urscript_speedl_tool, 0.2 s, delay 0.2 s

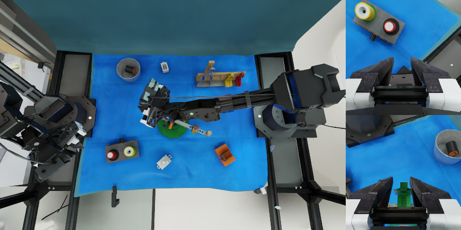R -111 612 190, -77 56 30, 37 2 93, 27. L -308 566 11, 23 94 -25, -75 1 -66, 28. Camera 772, 2 97 23, 100 -2 0

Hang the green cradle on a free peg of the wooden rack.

speedl(in_tool([-0.004, 0.000, 0.000, 0.00, 0.00, 0.00]), a=5) # right
rq_move(151) # right
speedl(in_tool([0.000, 0.000, 0.000, 0.00, 0.00, 0.00]), a=5) # left
rq_move(141) # left
